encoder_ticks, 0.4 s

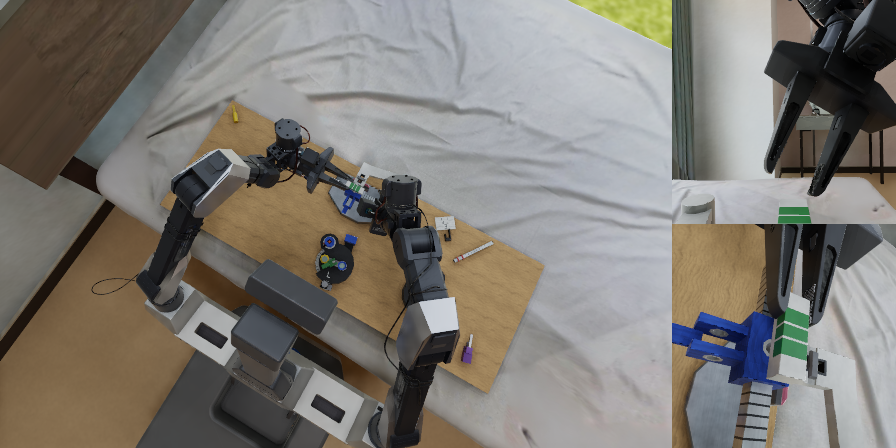R joints 38 116 -121 45 -4 -73, 431 -38 334, 41 42 -81, 85 15 51, 34. L joints -17 121 -75 -50 -72 15, 434 47 323, 2 -100 1, -100 -2 -2, 15. Camera 148 -81 1229, 20 11 -97, 49 -87 0
2480,3368,671,2562,2006,1219,34,1858,3429,1197,1476,1233,2218,15

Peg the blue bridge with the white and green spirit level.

2480,3368,671,2562,2006,1219,32,1861,3443,1201,1467,1231,2217,0
